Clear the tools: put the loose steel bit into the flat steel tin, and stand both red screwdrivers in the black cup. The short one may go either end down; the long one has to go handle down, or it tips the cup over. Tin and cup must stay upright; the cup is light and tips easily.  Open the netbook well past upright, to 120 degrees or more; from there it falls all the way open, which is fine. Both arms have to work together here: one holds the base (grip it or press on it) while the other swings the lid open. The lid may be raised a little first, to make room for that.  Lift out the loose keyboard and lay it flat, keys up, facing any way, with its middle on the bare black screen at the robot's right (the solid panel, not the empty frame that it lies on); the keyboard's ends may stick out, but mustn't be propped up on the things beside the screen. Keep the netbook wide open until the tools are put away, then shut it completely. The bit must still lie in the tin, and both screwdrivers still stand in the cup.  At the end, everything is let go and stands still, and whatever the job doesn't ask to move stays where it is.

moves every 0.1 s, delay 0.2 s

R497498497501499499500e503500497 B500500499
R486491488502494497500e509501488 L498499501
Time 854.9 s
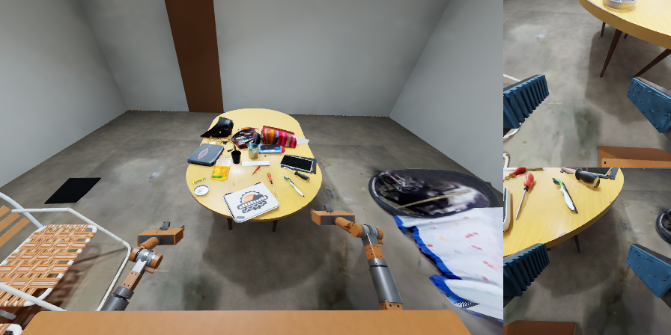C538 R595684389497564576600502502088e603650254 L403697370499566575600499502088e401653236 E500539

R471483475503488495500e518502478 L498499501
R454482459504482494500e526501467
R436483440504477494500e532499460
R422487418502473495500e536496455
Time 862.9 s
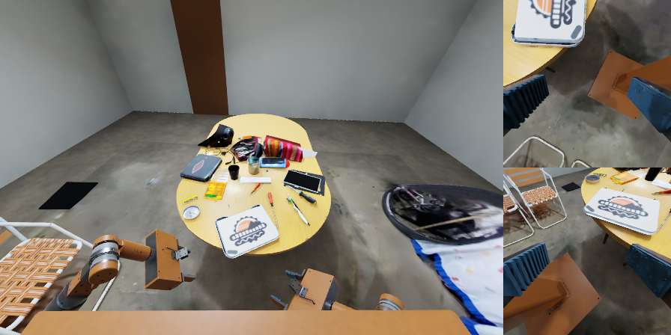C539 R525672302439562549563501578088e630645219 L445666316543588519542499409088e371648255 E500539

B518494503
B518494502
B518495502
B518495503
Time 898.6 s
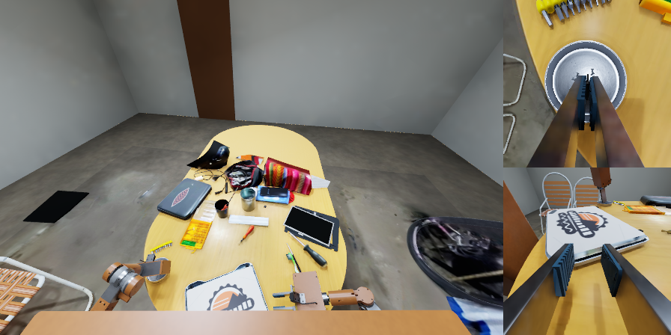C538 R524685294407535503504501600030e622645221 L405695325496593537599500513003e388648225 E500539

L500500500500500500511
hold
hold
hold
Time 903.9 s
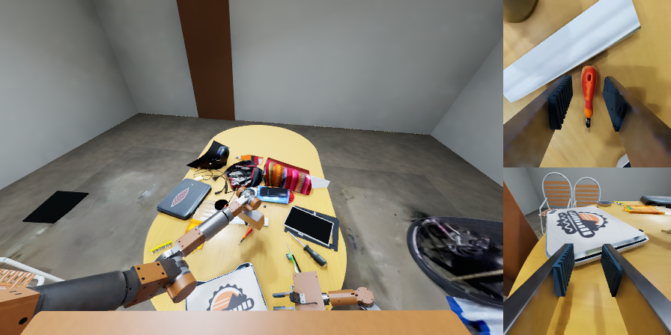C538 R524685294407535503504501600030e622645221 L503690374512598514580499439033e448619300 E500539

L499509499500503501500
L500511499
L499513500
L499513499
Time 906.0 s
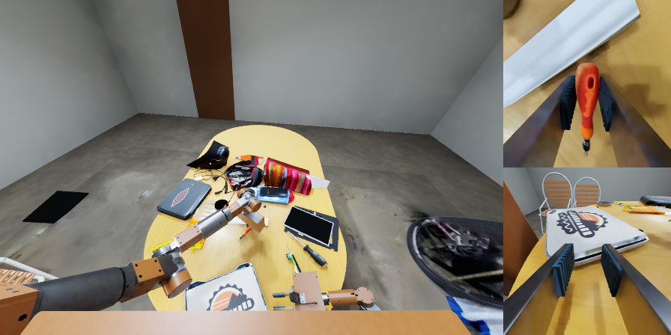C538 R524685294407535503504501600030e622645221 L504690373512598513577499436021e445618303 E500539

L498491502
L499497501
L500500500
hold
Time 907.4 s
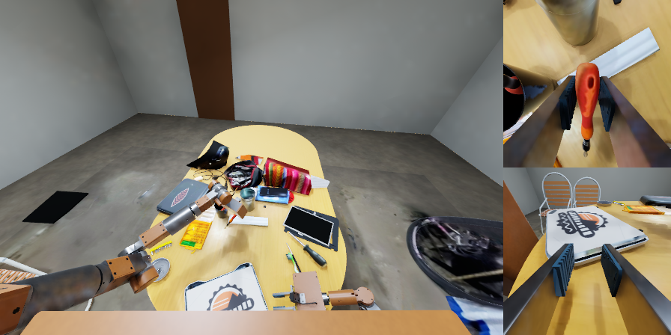C538 R524685294407535503504501600030e622645221 L481677388527591531579497439021e411622306 E500539

L455467496509503494490e429493489
L460469487507503495490e435490487
L468471483506504495490e443488486
L475476481505504496490e453487487
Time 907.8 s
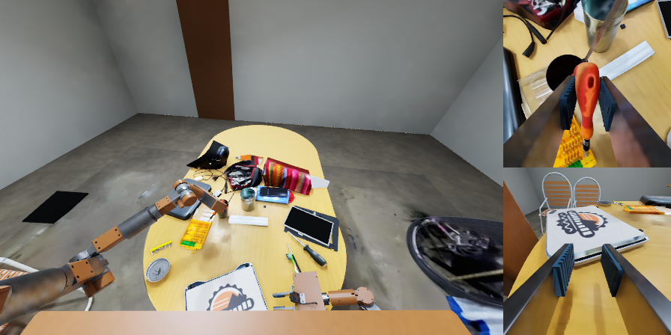C538 R524685294407535503504501600030e622645221 L463663387538583541577497436021e384621302 E500539

L482482484503503498490e465489490
L489490490e481493494
L496496496e492497498
hold
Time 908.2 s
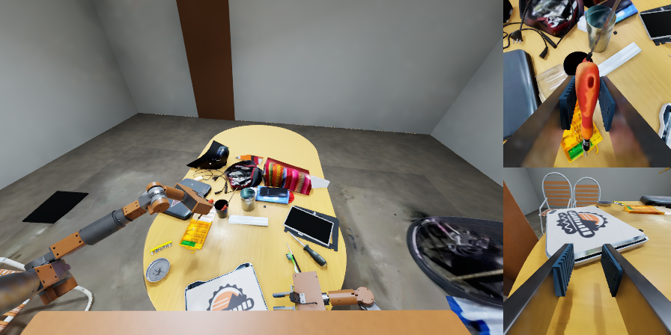C538 R524685294407535503504501600030e622645221 L455655380542580543574498432021e368617298 E500539

hold
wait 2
L501500501501501499490e498500499
L503500506502500498490e499500499
L505501511503499497490e500501499
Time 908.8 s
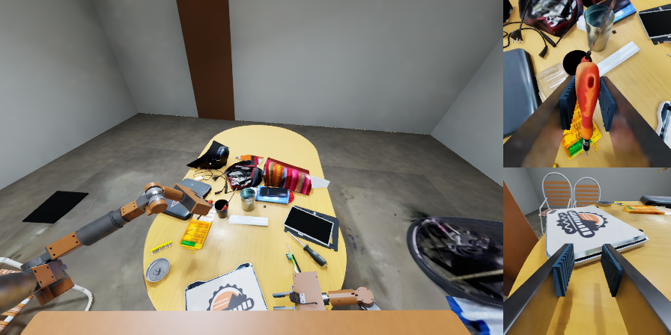C538 R524685294407535503504501600030e622645221 L456654380543579543573497432021e367617298 E500539

L508502515504499495490e501501499
L510502519505500494490e501502499
L511502522507500493490e501502499
L511501525508499492490e501502499
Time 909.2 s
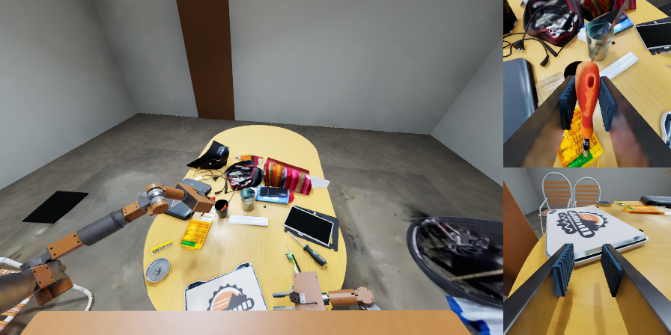C538 R524685294407535503504501600030e622645221 L459655386549573548574496432021e367617298 E500539

L510502525509499491490e502503499
L510501525510500491490e502503498
L509501524510500491490e503503499
L508498522510500491490e503502499
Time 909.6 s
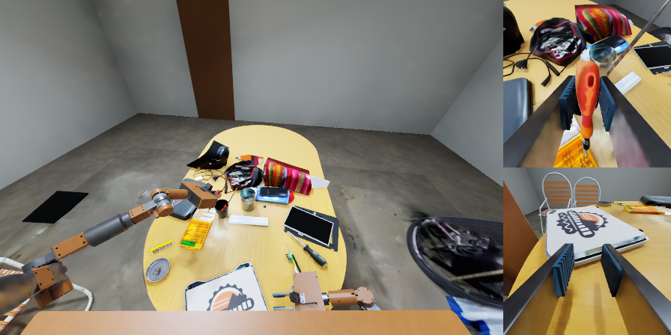C538 R524685294407535503504501600030e622645221 L464654398557558558573495432021e368618297 E500539

L506498519510501491490e502503499
L505497516511502491490e502503499
L503498513511502492490e502503499
L502497509510502493490e502503499
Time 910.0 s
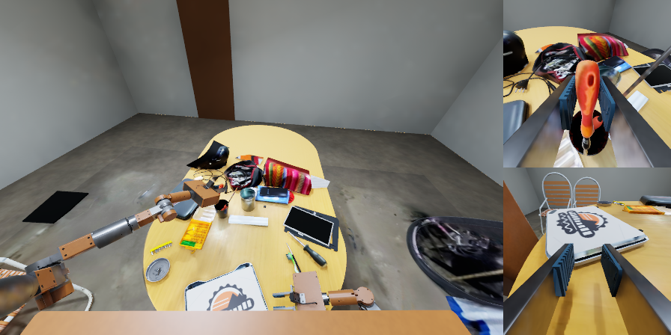C538 R524685294407535503504501600030e622645221 L467652406565539565572496430021e369619297 E500539

L502497506510502494490e502503499
L501497503509503494490e502502499
L500498501508503494490e501501500
L499498500507503496490e501501500
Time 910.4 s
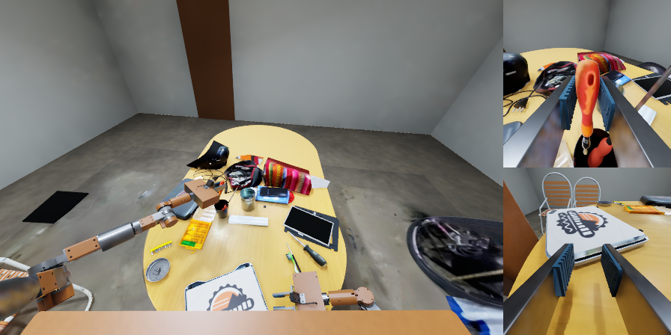C538 R524685294407535503504501600030e622645221 L468651409571521567569499427021e370620296 E500539

L500498499505502497490e501501500
L500499498504501497490e501501499
Le500501499
Le500500500
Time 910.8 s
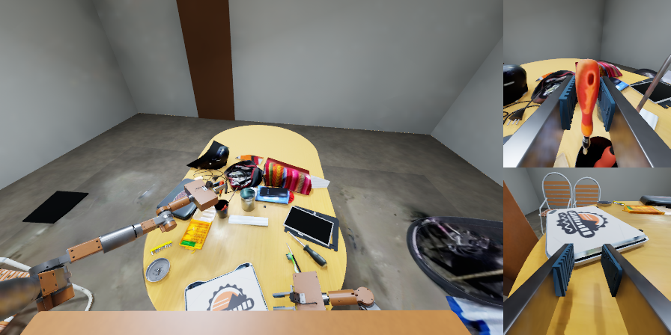C538 R524685294407535503504501600030e622645221 L468649409574511566567502425021e370620296 E500539

hold
hold
hold
hold
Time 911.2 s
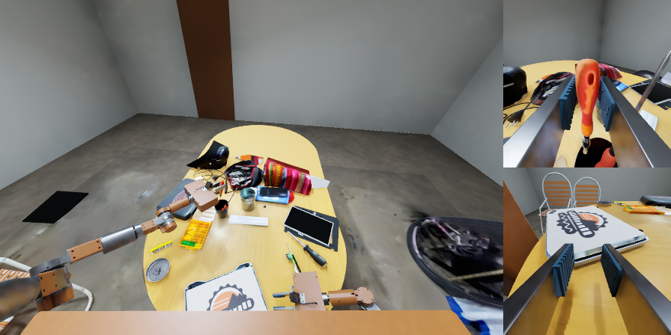C538 R524685294407535503504501600030e622645221 L468650409574511566567502425021e371621296 E500539

L500505500
L500511499
L500515499
L500515500
L500514500
L501514499
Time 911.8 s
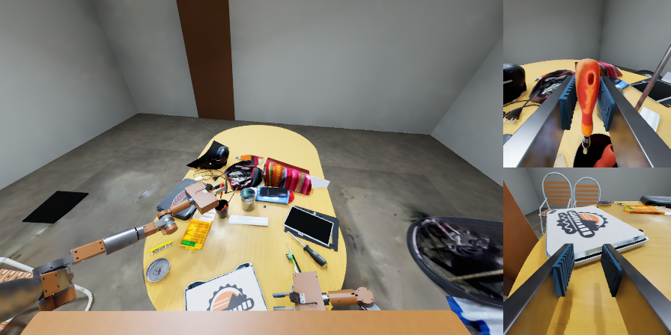C538 R524685294407535503504501600030e622645221 L468655409574510566567502425021e372622296 E500539

L501515499
L500515499
L500514499e511510495
L500514499e512511494
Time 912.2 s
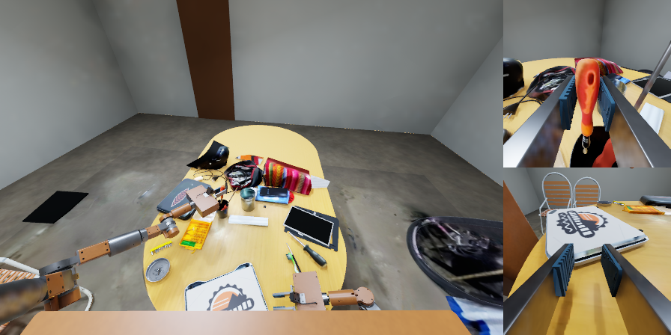C538 R524685294407535503504501600030e622645221 L468661409574510567567502426021e375623296 E500539

L500515499
L500515499
L501515499
L500514499
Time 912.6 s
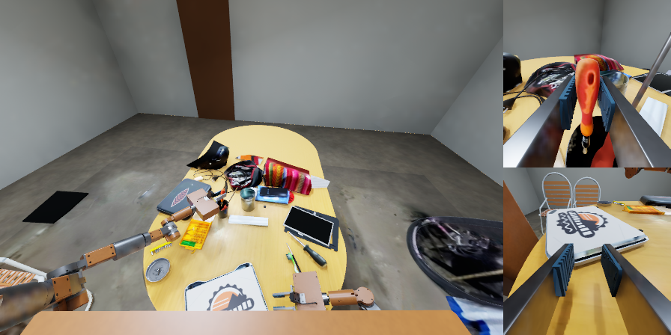C538 R524685294407535503504501600030e622645221 L468667408574510567567502426021e379626295 E500539

L500514498
L500508499e509507496
L501505500e508507495
L500506500
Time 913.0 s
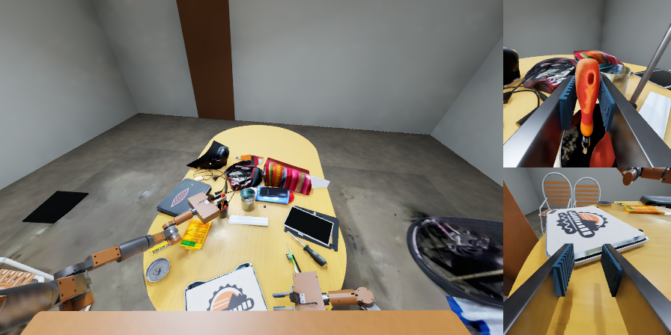C538 R524685294407535503504501600030e622645221 L468672408574511566567502425021e382627295 E500539

L500504500500501500515
L500501500500501500515
L500500500500500500512
hold
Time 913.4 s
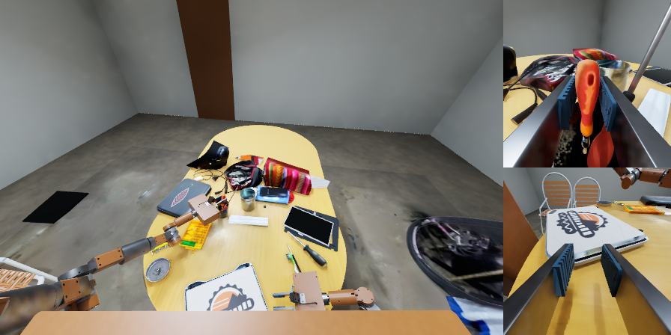C538 R524685294407535503504501600030e622645221 L468674407574511566566502425034e384629294 E500539

hold
hold
hold
L499494500
L499488499
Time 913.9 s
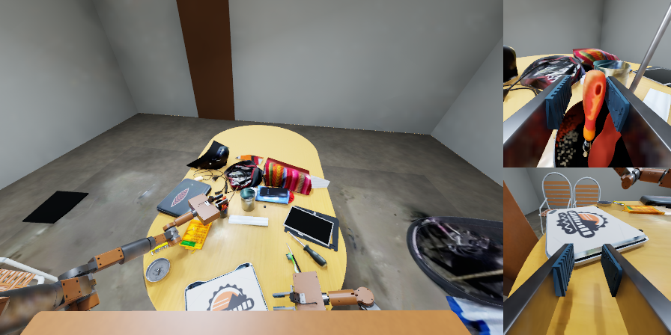C538 R524685294407535503504501600030e622645221 L468674407574511566566502425035e383628294 E500539

L499486499
L498487499
L496488497e491502492
L495488495e490503490
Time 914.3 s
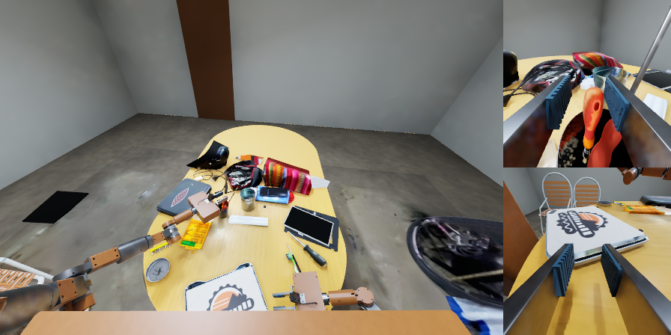C538 R524685294407535503504501600030e622645221 L468668407575510566566502425035e380628293 E500539

L494489494
L493489494
L495494497
hold
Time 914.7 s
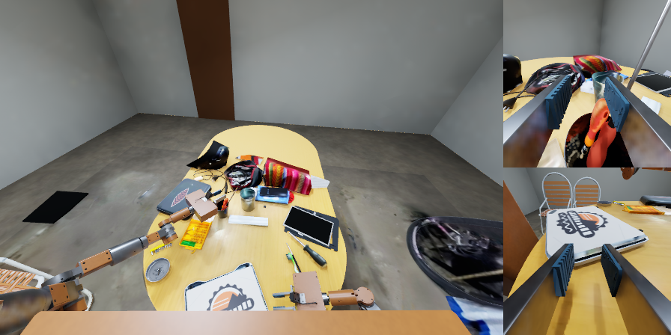C538 R524685294407535503504501600030e622645221 L466662405575510566566502425035e377628291 E500539

hold
hold
L501500497e499501498
L504501489500501502500e495504491
L507501478501501504500e491507483
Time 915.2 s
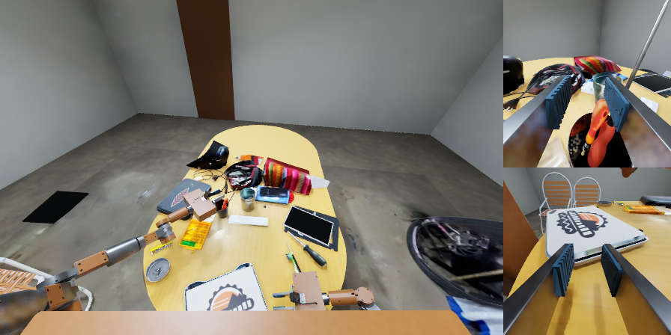C538 R524685294407535503504501600030e622645221 L466662405575510566566502425035e374629288 E500539

L507499468501501505500e487508476
L506497461501502506500e484509471
L504494458502502507500e483508468
L502490456503501507500e483507466
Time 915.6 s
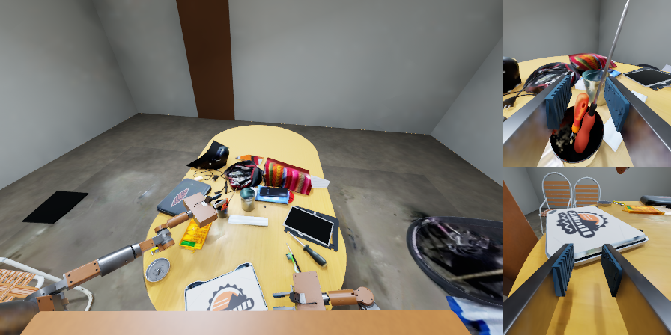C538 R524685294407535503504501600030e622645221 L469661392575515564564509424035e370631280 E500539

L500486457503501506500e483506466
L498484461503501505500e484503470
L496484468503500505500e487502474
L497486475502499504500e491502479
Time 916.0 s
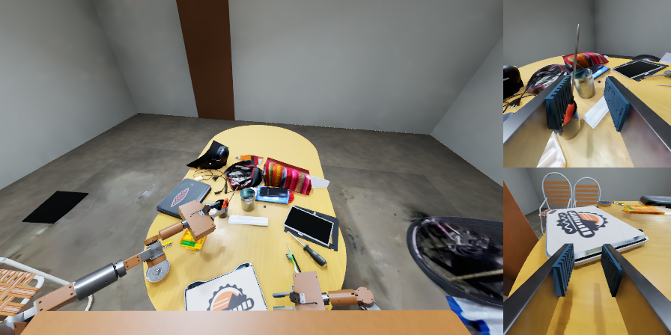C538 R524685294407535503504501600030e622645221 L469655375574519564562518423035e364634268 E500539

L498491485e495501487
L499497494e498500495
hold
hold
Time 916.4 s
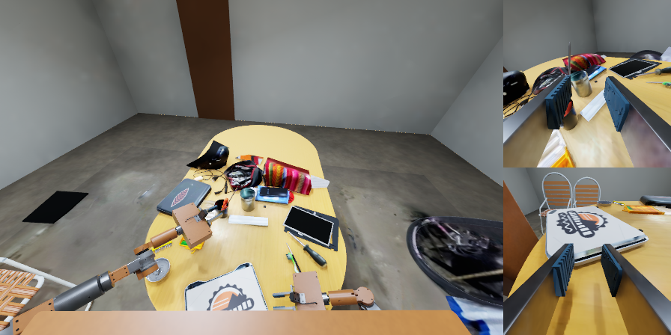C538 R524685294407535503504501600030e622645221 L468651368573520565562522424035e361634261 E500539

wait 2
L501502497501501500500e500501497
L504508489502501501500e503505489
L508516478502501502500e508510478
L511523466502502503500e512514466
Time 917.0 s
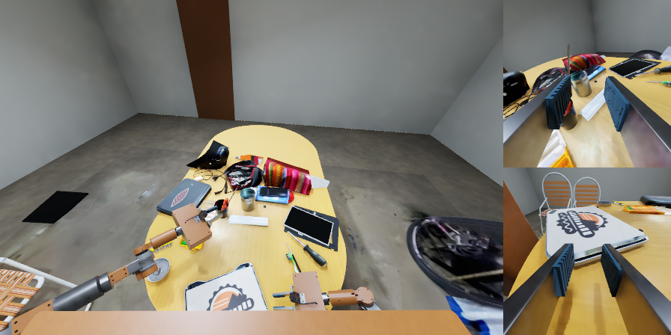C538 R524685294407535503504501600030e622645221 L468652367573520565561524424035e362635258 E500539

L513528455503502503500e515516455
L515531446504502504500e519516444
L515533439505502505500e522513436
L513531434505501506500e524507428
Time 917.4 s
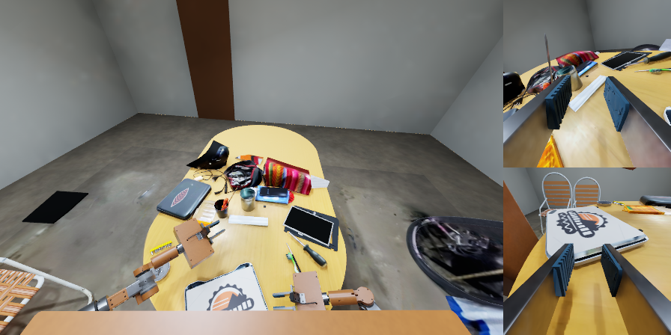C538 R524685294407535503504501600030e622645221 L473664349574521564556533424035e367640240 E500539

L511529429505499507500e527500422
L509526426505499508500e528492418
L506525425504499509500e528483418
L503521424504498511500e530474418
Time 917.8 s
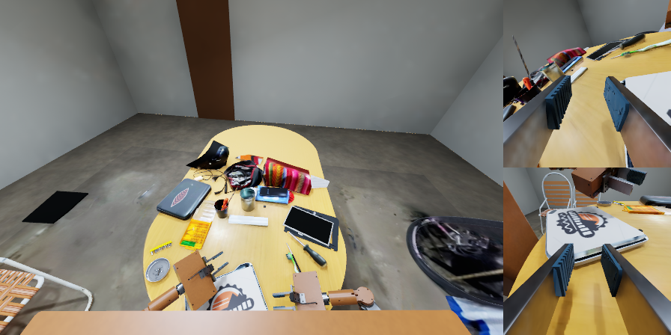C538 R524685294407535503504501600030e622645221 L478675320572523565551546428035e378640209 E500539

L500517425503498513500e532465420
L497514427502499513500e530458427
L495511432502499513500e528454436
L494508437501499514500e526452444
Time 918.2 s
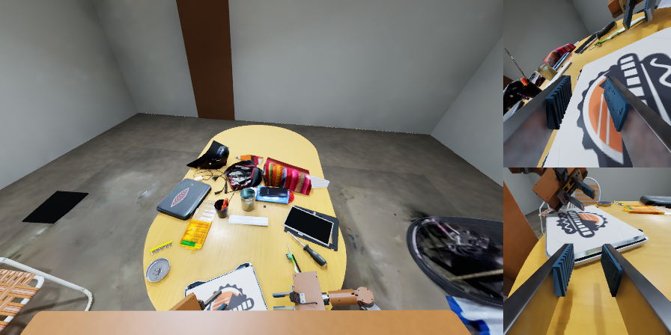C538 R524685294407535503504501600030e622645221 L478682290566531568542560432035e390628178 E500539

L494504444500500513500e523453454
L494503451500501512500e520457463
L494502460500501510500e516463472
L496500471499500507500e512472481
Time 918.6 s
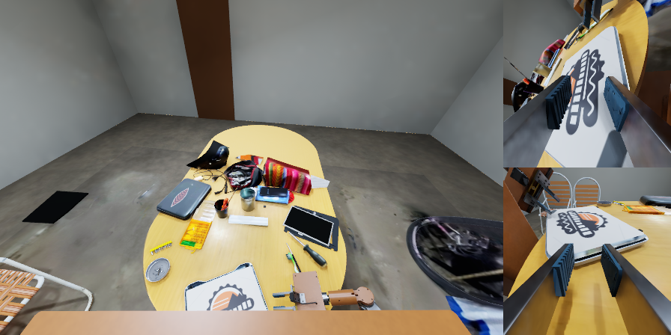C538 R524685294407535503504501600030e622645221 L475684266559542569529569433035e399610158 E500539

L498500483499500504500e507484490
L499500494e502494496
hold
hold
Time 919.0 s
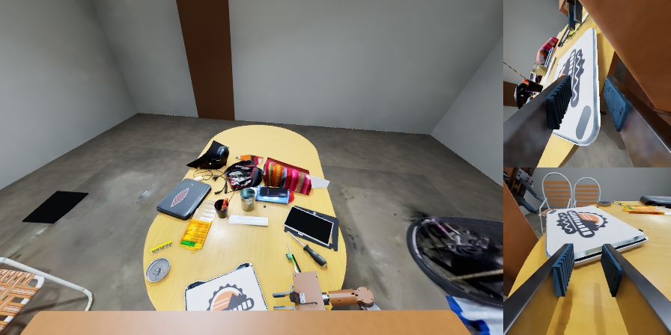C538 R524685294407535503504501600030e622645221 L474684258557546568524570433035e403602152 E500539

hold
hold
R500501500500500500470 L499505503
R500501500500500500470 L498510505
R500500500500500500480 L498512507
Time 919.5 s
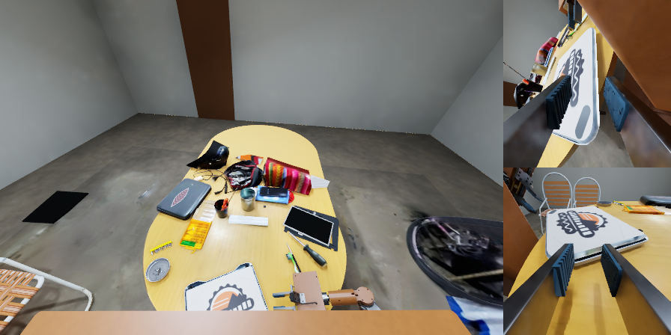C538 R524685294407535503504501600020e622645221 L474685258556546568524570433035e403602152 E500539

R500500500500500500492 L498513507
L497512507
L498509505
L497505508
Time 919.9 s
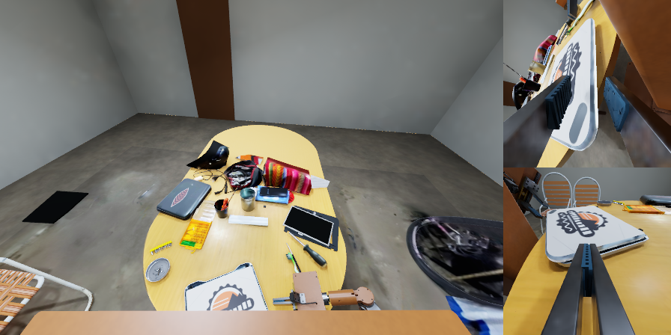C538 R524685294407535503504501600000e622645221 L473689261556546568524570433035e403606155 E500539

L496502512
L496501512
L498494507501501500500
L499488503502501501500
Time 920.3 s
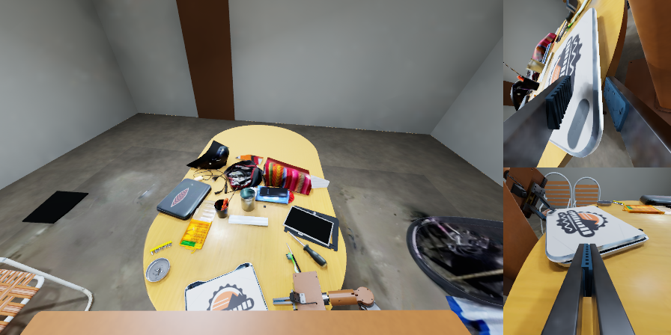C538 R524685294407535503504501600000e622645221 L471692265556546568524570433035e401609157 E500539

L499486501
L500487500
L500488501501500500500
L500490501
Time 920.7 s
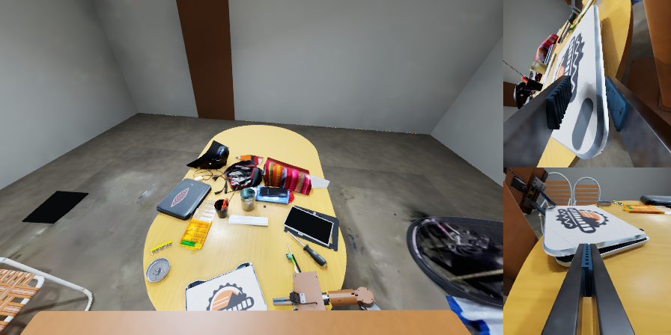C538 R524685294407535503504501600000e622645221 L471687266556546569523571433035e399608157 E500539

L500492500
L500492500501500500500
L500493501
L500493502
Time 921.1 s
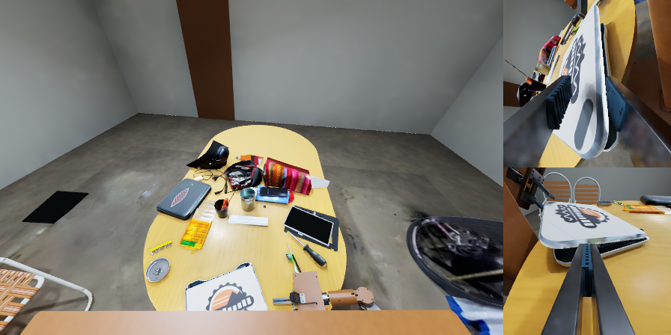C538 R524685294407535503504501600000e622645221 L471683266556545569523572434035e399607156 E500539

L499493502
L499494501501500501500
L500495501
L500496501
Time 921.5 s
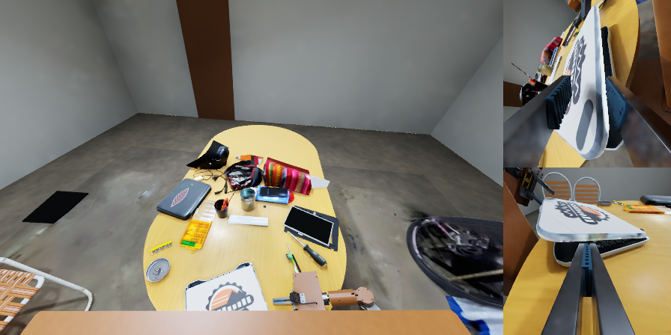C538 R524685294407535503504501600000e622645221 L471680267556545570523573435035e398606155 E500539

L500496501
L500496500
L500496500
L500497501
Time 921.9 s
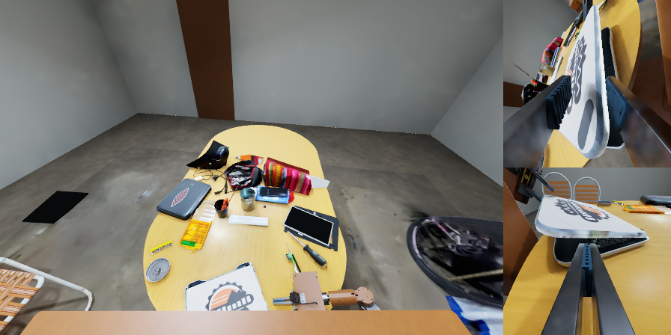C538 R524685294407535503504501600000e622645221 L471679267556545570523573435035e398605155 E500539

L500497501501500500500
L500496501
L499496501
L499497500
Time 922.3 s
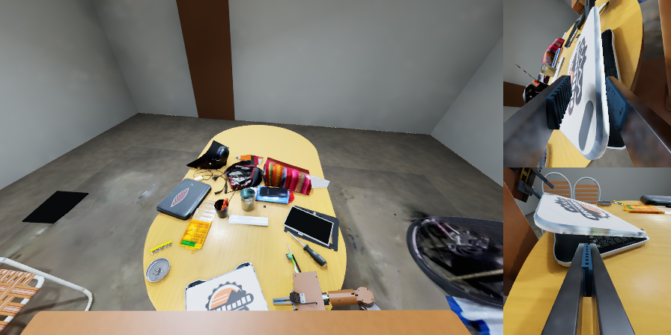C538 R524685294407535503504501600000e622645221 L471677267556544570523573436035e398605154 E500539

L500497500
L500497501
L500496501
L500497500
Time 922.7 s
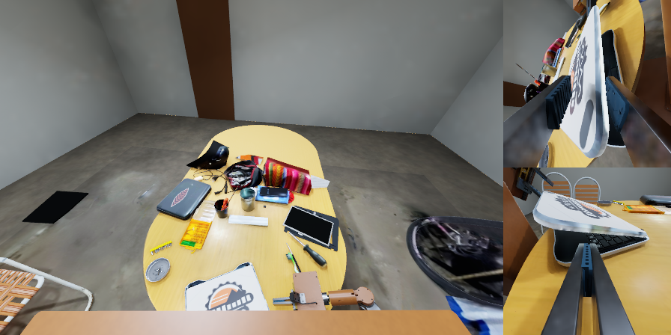C538 R524685294407535503504501600000e622645221 L470676268556544570523573436035e398604154 E500539

hold
hold
hold
hold
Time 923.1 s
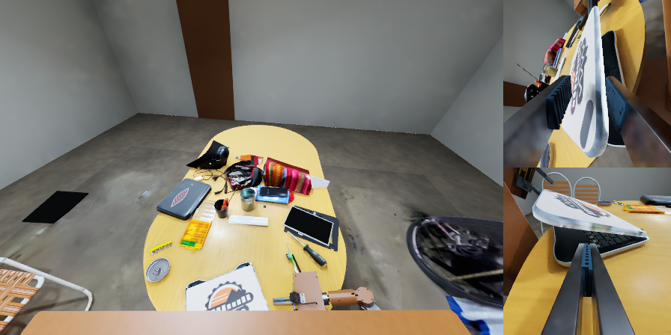C538 R524685294407535503504501600000e622645221 L470675268556544570523573436035e398604154 E500539

R495502498
R490504495
R488505494
R488505494
R493503497
R492503497
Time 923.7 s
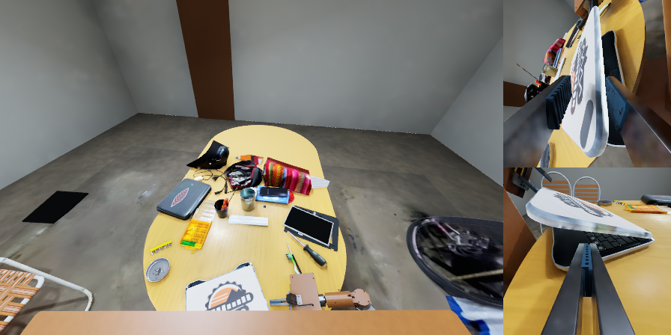C538 R520687293407536504504501600000e620646220 L470675268556544570523573436035e398604154 E500539

R490504496
R488505494
R488505494
R493503496
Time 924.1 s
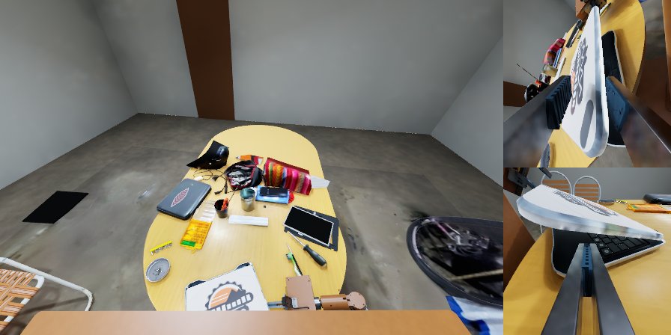C538 R517689292407536504504501600000e618646219 L470675268556544570523573436035e398604154 E500539

R496502498
R496502499
R496502499
R496503499
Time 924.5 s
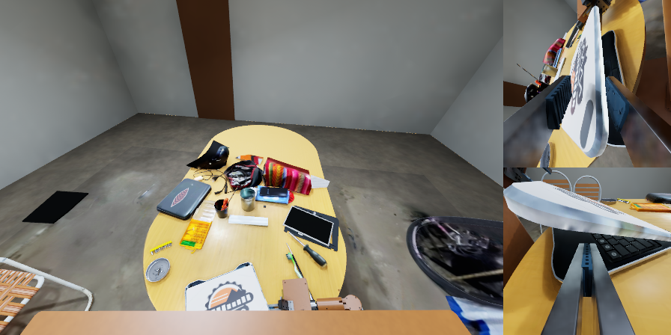C538 R513690290407535504504501600000e615647218 L470675268556544570523573436035e398604154 E500539

R498503499
R500502499
R501502500
R502502500
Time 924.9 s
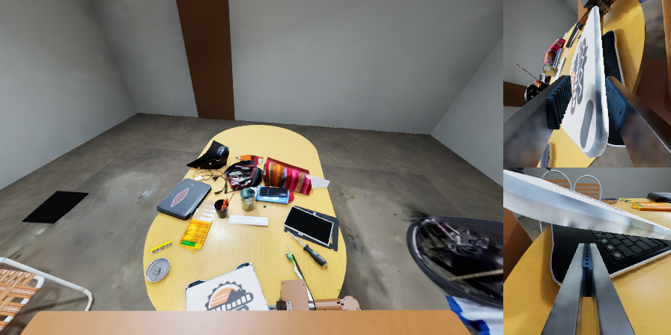C538 R513691290407536504504501600000e615647218 L470675268556544570523573436035e398604154 E500539

R502502500
R501503500
R501503500
R501502500
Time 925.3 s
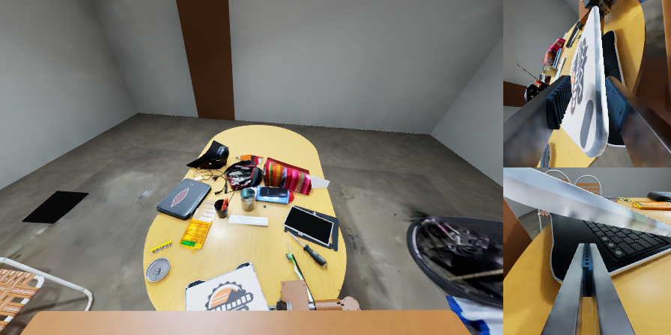C538 R513692290406535504504501600000e614647218 L470675268556544570523573436035e398604154 E500539

R501503500
R501503500
R501502500
hold
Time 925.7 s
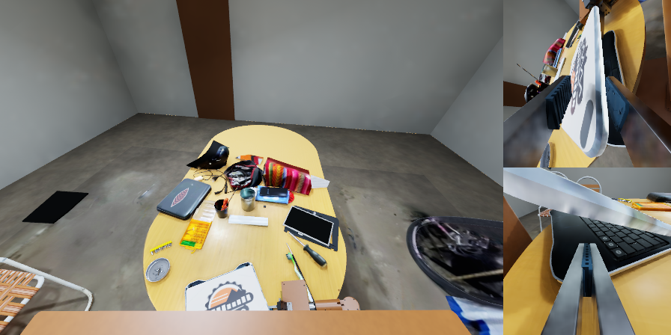C538 R513692290406534503504500600000e614647218 L470675268556544570523573436035e398604154 E500539

L499495503499500499500
L498490506497501498500
L498487506497501497500
L498486507497501497500
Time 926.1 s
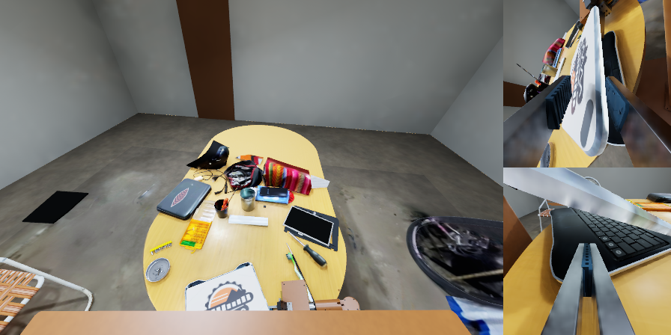C538 R513692290406534503504500600000e614647218 L470673268557545569523571434035e395604155 E500539

L498487506496501498500
L498487506496501497500
L499491505498501498500
L498491506498501498500
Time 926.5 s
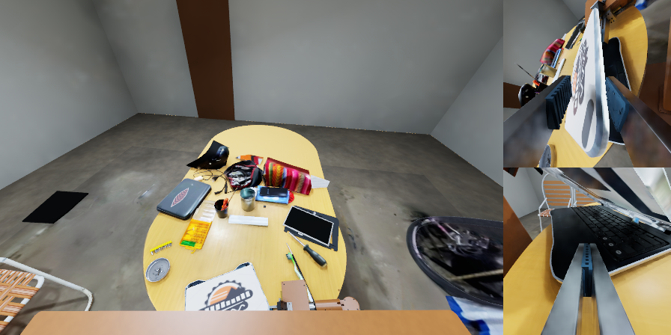C538 R513692290406534503504500600000e614647218 L469668271559547565525566430035e386607159 E500539

L497489507496501497500
L497488508496501497500
L497488509497501498500
L497488509497501498500
